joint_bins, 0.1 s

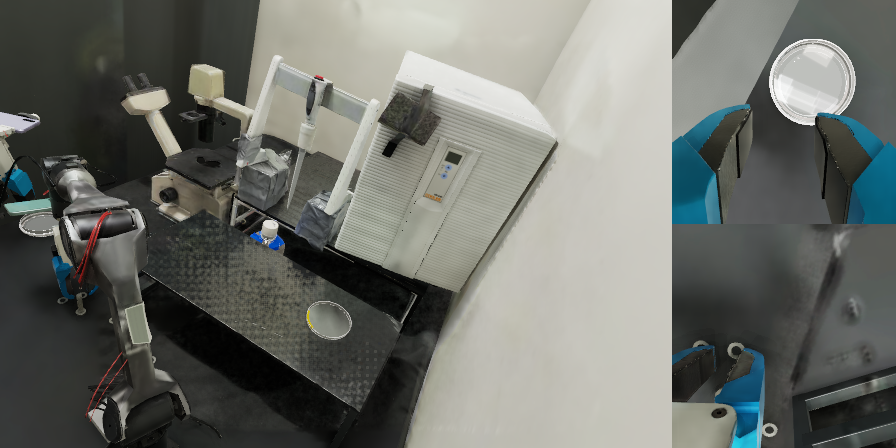R joints 66 113 -96 -1 68 136, 184 96 24, 3 5 -100, 90 -44 0, 26. L joints 22 67 -64 3 69 132, 250 383 97, 27 13 -95, 39 -92 -1, 44. Camera -242 -525 782, 82 19 -54, 38 -88 27

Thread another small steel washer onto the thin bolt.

128 128 128 128 128 128 43 128 128 128 128 128 128 71
